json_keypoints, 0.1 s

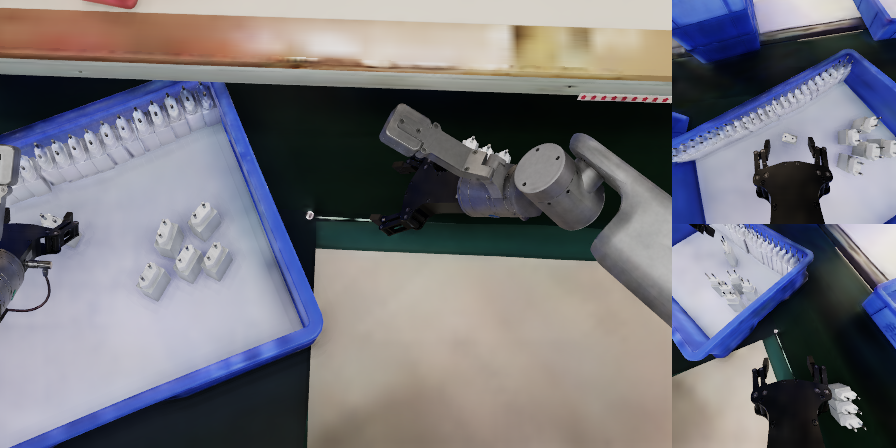R 491 -43 117, 24 63 -74, 93 -36 -1, 70. L 435 401 129, 67 6 -74, -1 -100 -9, 70. Camera 120 17 1102, 32 1 -95, 3 -100 0
{"right": {"points": [462.6, -118.2, 205.7, 448.8, -26.6, 117.1, 532.9, -58.7, 116.6]}, "left": {"points": [354.6, 393.8, 218.1, 434.5, 356.1, 125.3, 435.7, 445.6, 133.6]}}

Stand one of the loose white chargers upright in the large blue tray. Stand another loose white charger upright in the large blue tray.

{"right": {"points": [478.8, -153.8, 202.6, 465.1, -63.1, 113.0, 549.5, -95.2, 113.1]}, "left": {"points": [354.5, 393.9, 217.9, 434.4, 355.9, 125.0, 435.7, 446.1, 133.4]}}
